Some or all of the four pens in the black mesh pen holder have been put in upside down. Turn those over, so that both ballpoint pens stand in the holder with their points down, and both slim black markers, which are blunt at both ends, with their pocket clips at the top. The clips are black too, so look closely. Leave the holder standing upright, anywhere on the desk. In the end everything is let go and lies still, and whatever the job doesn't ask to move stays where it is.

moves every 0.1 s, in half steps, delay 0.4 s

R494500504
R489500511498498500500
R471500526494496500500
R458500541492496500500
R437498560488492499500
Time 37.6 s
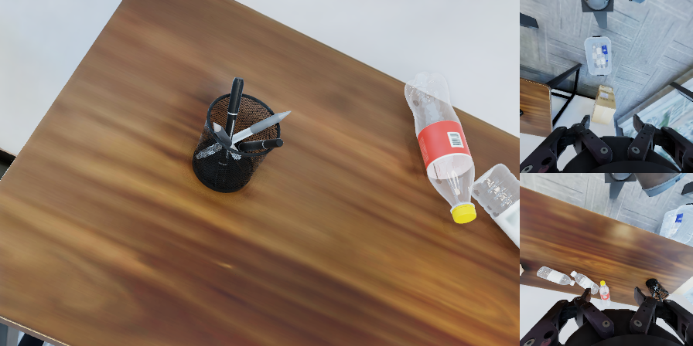C552 R623613311501587549400501499088 L388616302500588548400502497088

R418498577486492499500
R398500596482488499500
R380500611480486499500
R363506626476484497500
R350512639474484498500
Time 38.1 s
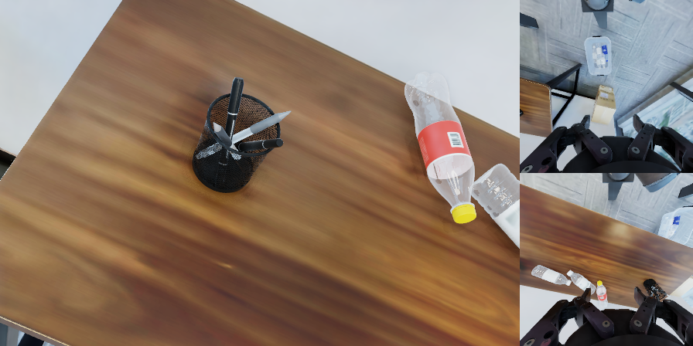C552 R619613316500589546400501497088 L388616302500588548400502497088

R337522650472482496500
R329532657470482496500
R323542659470480496500
R319550661470480494500
R323558659470480494500
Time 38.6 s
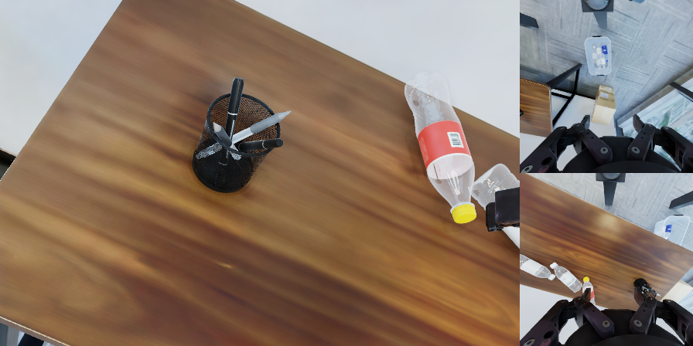C552 R601614332497593536400501490088 L388616302500588548400502497088

R325562657470480494500
R335564648472482494500
R342566640474482494500
R357564627476484493500
R371562614478486493500
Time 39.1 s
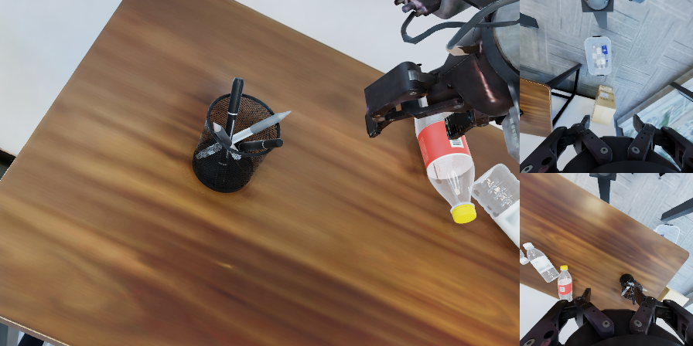C552 R576620356497598520402501480088 L388616302500588548400502497088

R392554597482488495500
R409546582484490495500
R433536560488494497500
R452526543492496496500
R469518526494498498500
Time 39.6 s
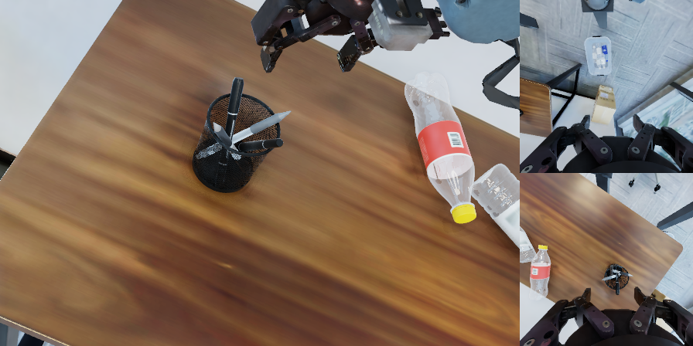C552 R553629377498600506404500471088 L388616302500588548400502497088

R483510515
R490506509
R494502504
R496502502
hold
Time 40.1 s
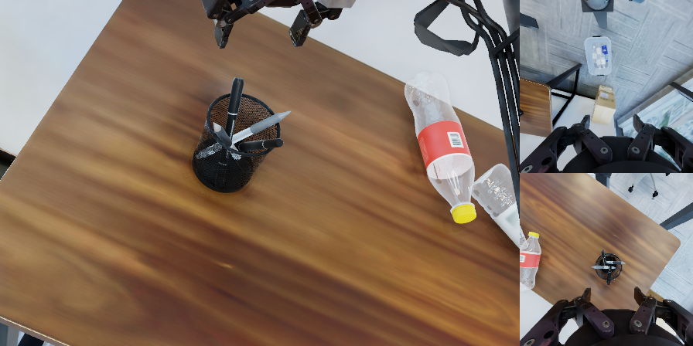C552 R543634386500600500405500468088 L388616302500588548400502497088

hold
hold
hold
hold
R508504492498498500472
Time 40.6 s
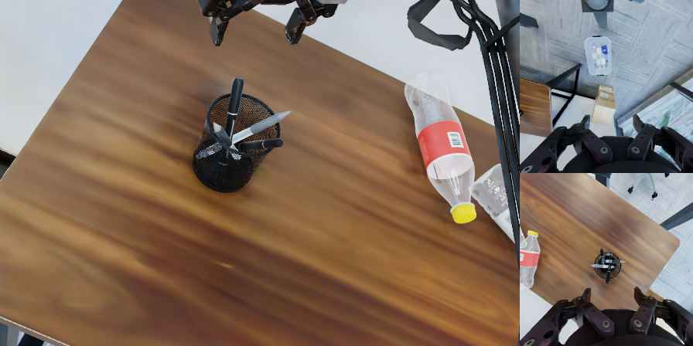C552 R542634386500600499405500468088 L388616302500588548400502497088

R513510483496498498473
R528524462492496496460
R541532445488494495460
R554546427482494493461
R563558414477492491473
R563568412477492491483
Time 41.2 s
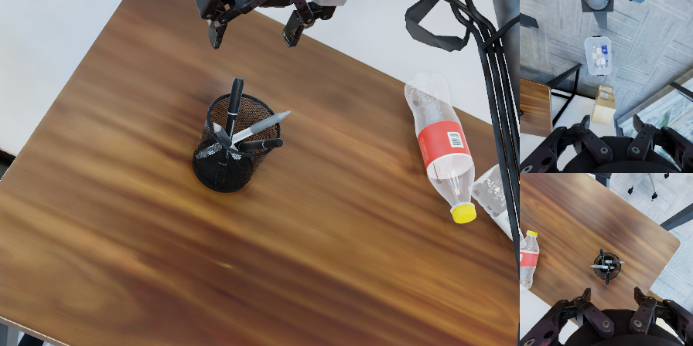C552 R543635386500600498405500467080 L388616302500588548400502497088

R561576412479494491485
R548572431486494493500
R535566448490496497500
R524552467494498498500
R515540479
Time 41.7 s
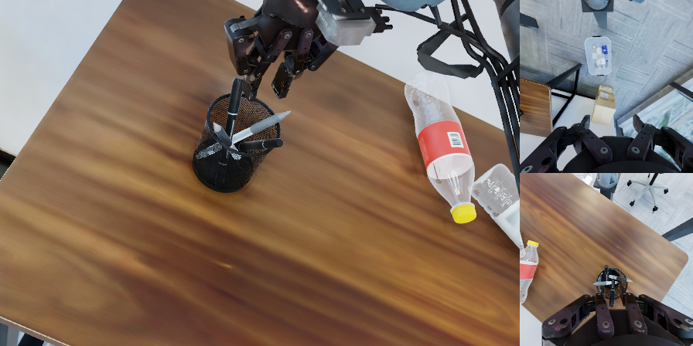C552 R550643375504599489407500464033 L388616302500588548400502497088

R509526489
R506516494
R504508496
R504504498
hold
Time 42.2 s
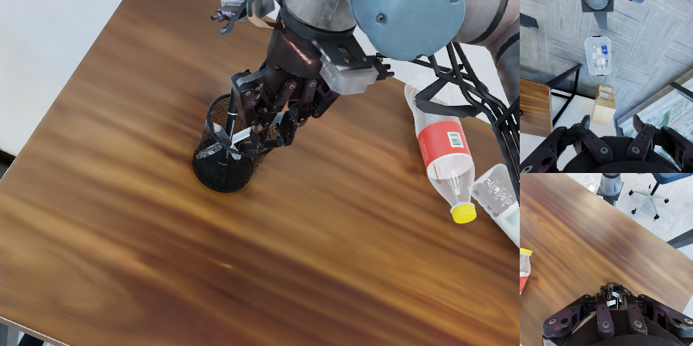C552 R555652368506598484407500462032 L388616302500588548400502497088

hold
R502500500500500500468
R502500500500500500468
R500500500500500500468
R500498500
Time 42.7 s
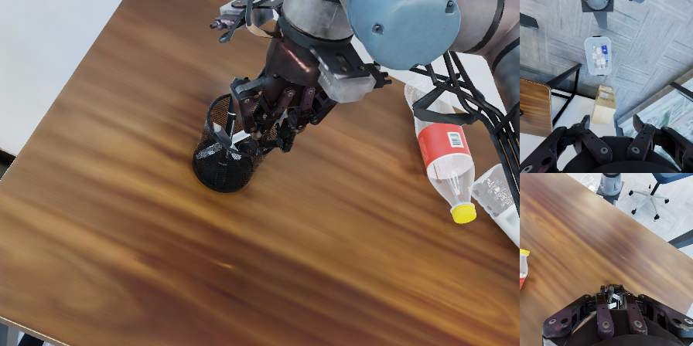C552 R555654367506598483407500462032 L388616302500588548400502497088

R500498500500500500485
R500498500500500500491
R502486496500500500491
R504476492500500500491
R511448475
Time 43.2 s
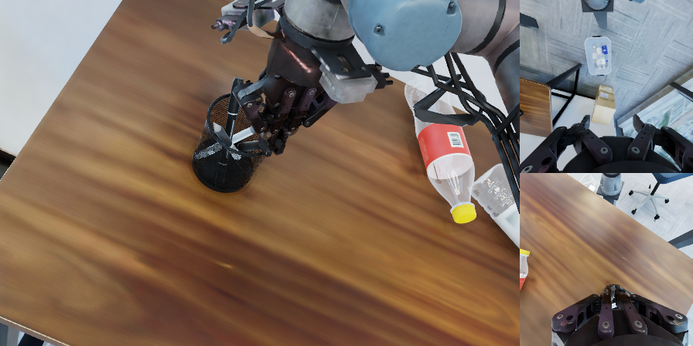C552 R555654367506598483407500462009 L388616302500588548400502497088

R516426461
R521400447
R526380436
R526374434
R526372436
R523392445
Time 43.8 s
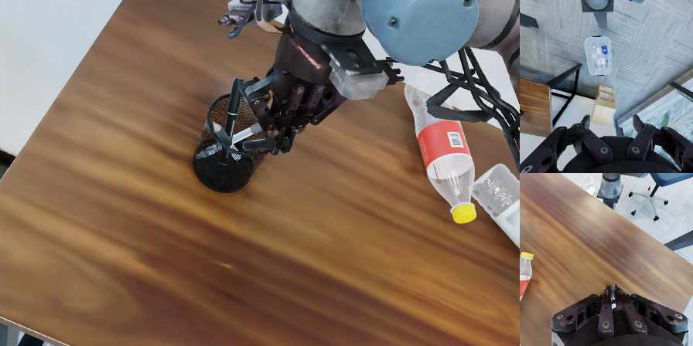C552 R556650365506598483407500462009 L388616302500588548400502497088

R519414455
R512442469
R507466482
R503482490
R502490496
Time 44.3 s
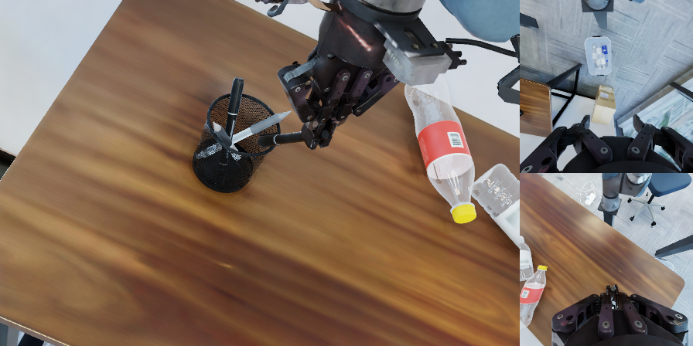C552 R560631356506598483407500462009 L388616302500588548400502497088

R502496498
hold
hold
hold
hold
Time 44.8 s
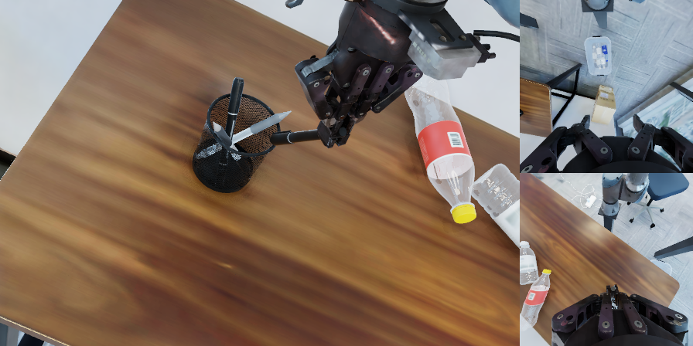C552 R561625352506598483407500462009 L388616302500588548400502497088

hold
R502500498506490502491
R504500496512482505491
R507510490527458514491
R511518485539436524491
R515548477553410541491
R516576471561388554491
R518612463562374572491
R519640457561364584491
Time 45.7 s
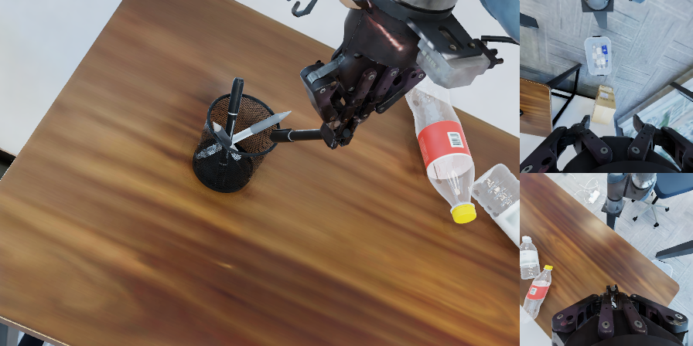C552 R562625352505599489411500455009 L388616302500588548400502497088

R517662455549366589491
R517676455540368594491
R516682459529382588491
R516684465521396581491
R512674473514422565491
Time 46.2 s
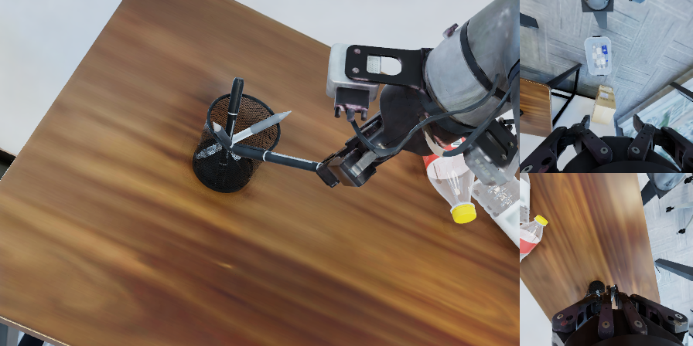C552 R564637348475596511448496415009 L388616302500588548400502497088

R509660479509446548491
R505630488506468532491
R502602492503484518491
R500572496500492508491
R500548498
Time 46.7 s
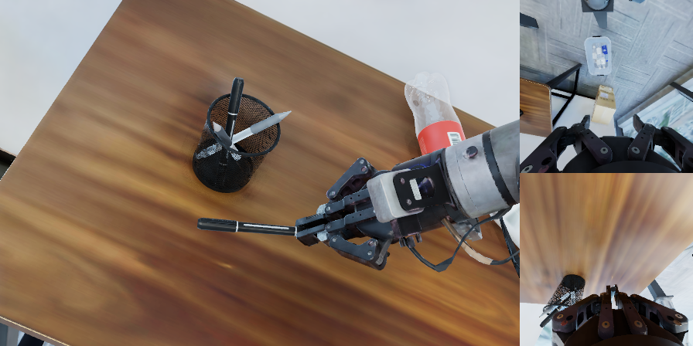C552 R567661343438579498501497400009 L388616302500588548400502497088

R500530498500498502523
R500518498500500502523
R500512498500500502523
R498508498500500500523
R490500499501500490511
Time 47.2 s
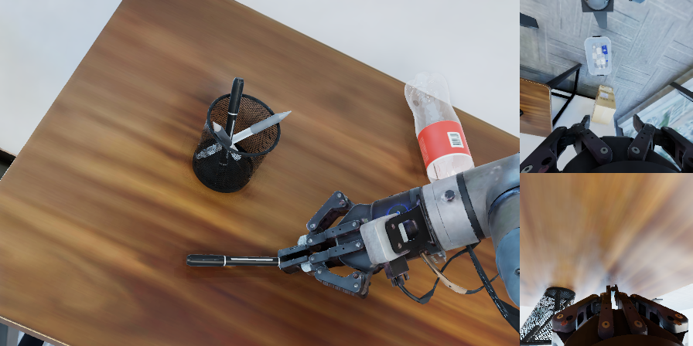C552 R567675342431572492511500401009 L388616302500588548400502497088

R480494497501500478500
R456480495505500450500
R435466492507500423500
R413456491514500395500
R399450492517500377500
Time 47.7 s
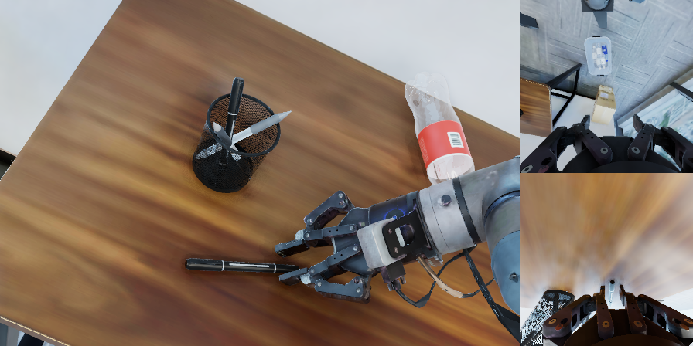C552 R567677341432573492511500401032 L388616302500588548400502497088

R395454492520500371500
R393460494522502370500
R410470497520500393500
R424478497517500413500
R448484499513500443500
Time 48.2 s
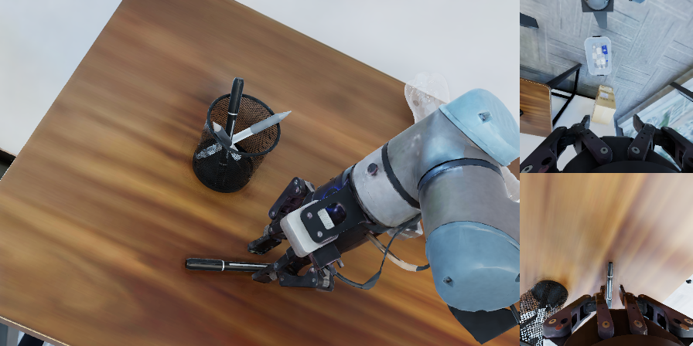C552 R557674339468594493513497401032 L388616302500588548400502497088

R468490500508500465500
R482492501505500482500
R490496501503500490500
R494496500
R496498500
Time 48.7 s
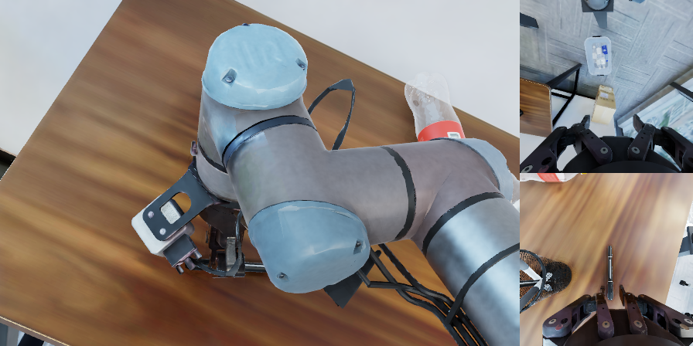C552 R545670339520598501511499401032 L388616302500588548400502497088

hold
hold
hold
hold
hold
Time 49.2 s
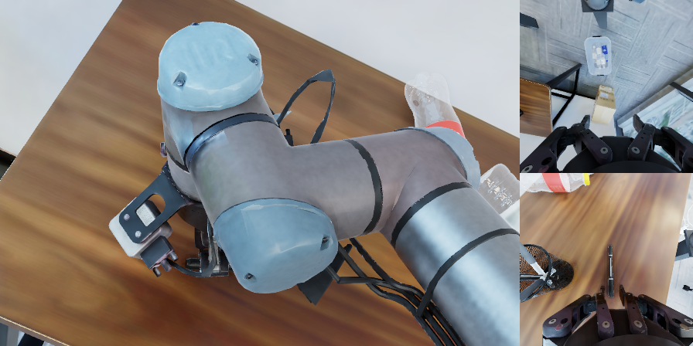C552 R543670339526596503511500401032 L388616302500588548400502497088

R500508500
R500516500
R498530498
R496544498498502502500
R496548498
R496548498
R498538498
R500530500
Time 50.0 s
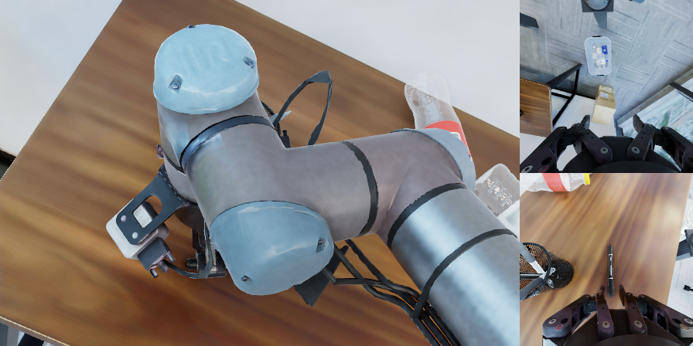C552 R543670339526596504512501401032 L388616302500588548400502497088

R502520500
R502514500
R502508500
R502506500
R502504500500500498468
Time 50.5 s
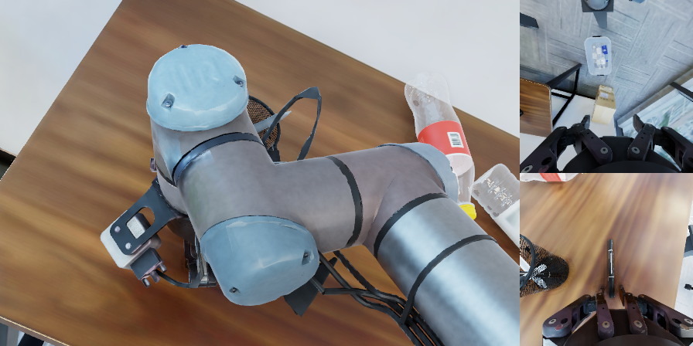C552 R542677339525597503511500401032 L388616302500588548400502497088

R502504498500500498468
R500502498500500498468
R500500498
R498500498500500500485
R500498500500500500489
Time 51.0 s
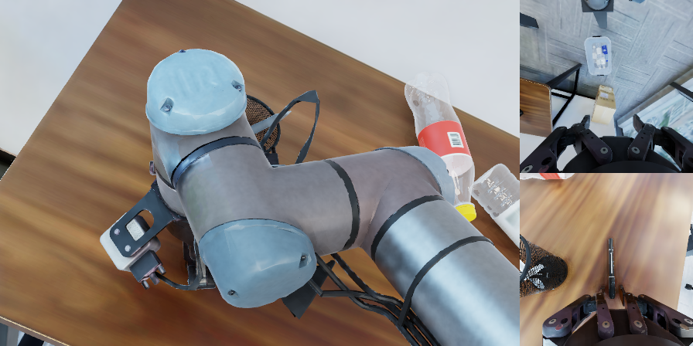C552 R542678339525597503511500401032 L388616302500588548400502497088

R500488500500500500489
R500476500500500500489
R500444502500496504490
R502414506502490508490
R507378514503472524490
R513350521506454536490
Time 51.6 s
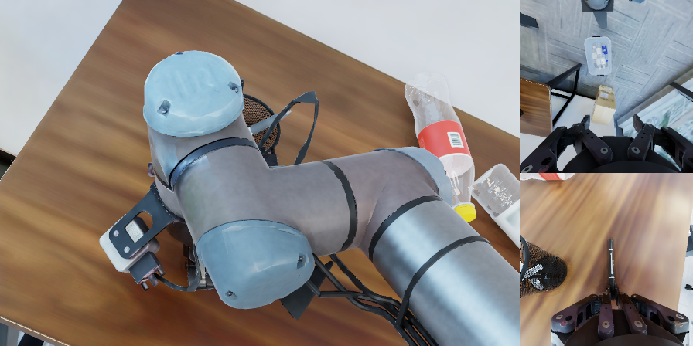C552 R543678338526596502511500401012 L388616302500588548400502497088

R522326529503428558490
R528310536500408574490
R535304542489390591490
R541302546480380601490
R545318545464376602490
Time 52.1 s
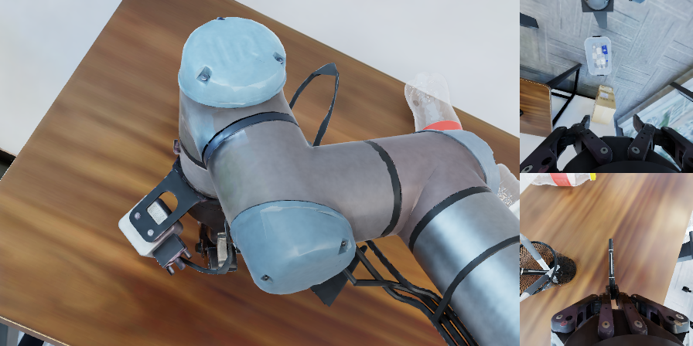C552 R543665339518598505520501402012 L388616302500588548400502497088

R549330547452376603490
R549362545440382594490
R551388545431388586490
R544418537434406570490
R540444530439420556490
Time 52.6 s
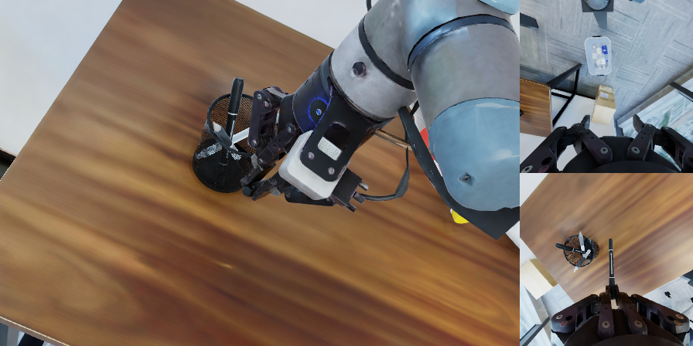C552 R548640345476597494565511424012 L388616302500588548400502497088

R531466520454442539490
R521482511469462526490
R512492505483480515490
R508496504490490507490
R504498502496496504490
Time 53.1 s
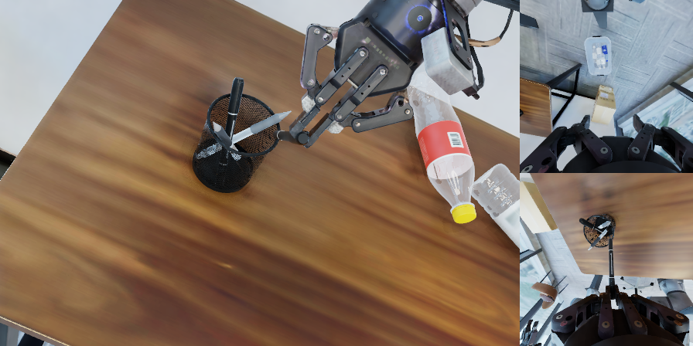C552 R554625351458575449589522459012 L388616302500588548400502497088

R504498502
hold
hold
hold
hold
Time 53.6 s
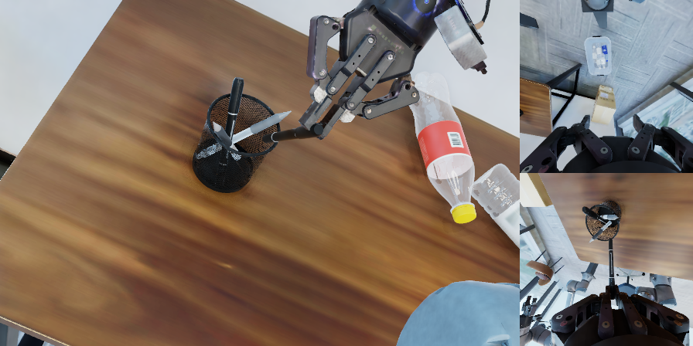C552 R556623351459565436591526468012 L388616302500588548400502497088

hold
hold
hold
hold
hold
hold
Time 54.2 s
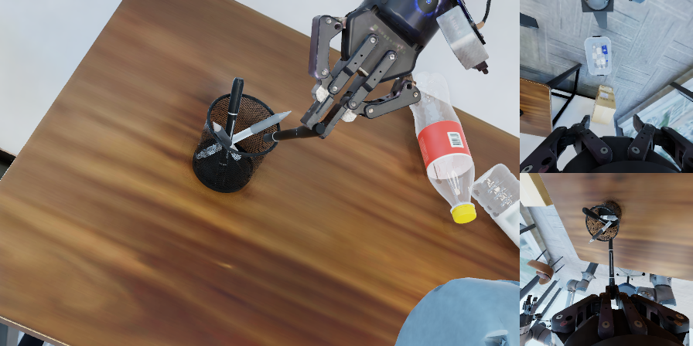C552 R556624352459565436591526468012 L388616302500588548400502497088

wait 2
R498510506
R497518510498502500490
R495540522
R494562532
R493584543
R493600549
R491606553
R491608555
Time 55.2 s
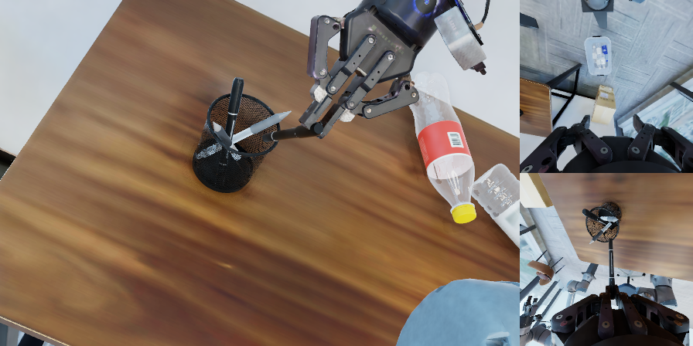C552 R556625353459565437591526468012 L388616302500588548400502497088

R493598553
R493588549
R494572540
R496558532
R497540522
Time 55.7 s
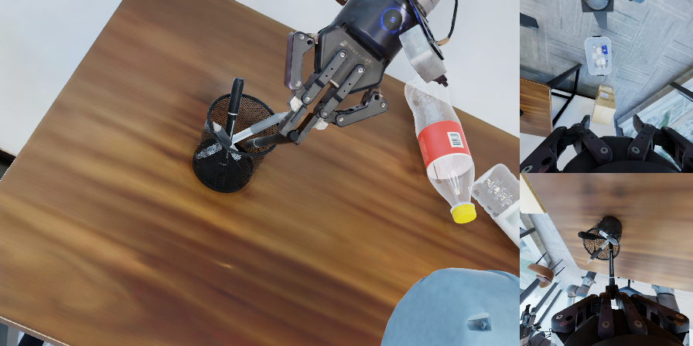C552 R555638360458565437591526467012 L388616302500588548400502497088

R497528516
R499518510500502500521
R498512506500502500521
R498508504500502500521
R500508502500500500521
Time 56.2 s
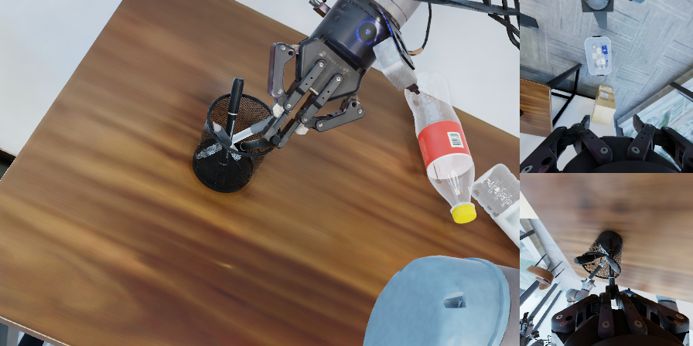C552 R554648365458565436591526467012 L388616302500588548400502497088

R502496506500500500510
R504488508
R509470513502502498500
R511456519
R505446524512518493500
